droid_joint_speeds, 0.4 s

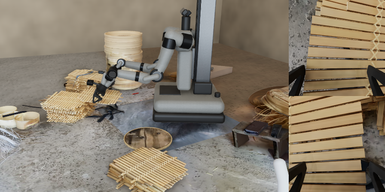R joints -1 -25 5 -93 -9 65 1, 627 -80 175, 57 15 -81, -10 -96 -25, 90. L joints -12 0 5 -89 15 67 -2, 642 172 191, 56 -20 -80, 0 -97 24, 90. Torso joints 11. Base. Camera 201 2075 908, 5 -94 -34, -100 -5 0

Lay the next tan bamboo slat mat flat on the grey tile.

[0.00, 0.00, 0.00, 0.00, 0.00, 0.00, 0.00, 0.01, 0.00, 0.00, 0.00, 0.00, 0.00, 0.00, 0.00, 0.01, 0.000, -0.049, 0.016, -0.019]
